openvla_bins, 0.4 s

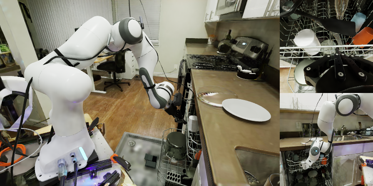R 305 201 912, 72 69 11, -29 44 -85, 0. Camera 410, 0 -89 -46

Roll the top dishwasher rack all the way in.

140 130 125 128 129 128 0
